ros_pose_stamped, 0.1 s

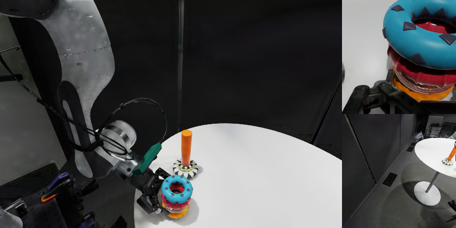R 432 -232 17, 32 -77 -55, -91 -41 3, 85. Camera 186 -484 542, 61 63 -47, 72 -70 -1
pose: {position: {x: 0.4317, y: -0.2324, z: 0.0173}, orientation: {x: 0.744, y: -0.472, z: 0.389, w: 0.270}}
gripper: {position: 0.0845}

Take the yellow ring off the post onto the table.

pose: {position: {x: 0.4470, y: -0.2322, z: 0.0176}, orientation: {x: 0.729, y: -0.467, z: 0.420, w: 0.270}}
gripper: {position: 0.0704}
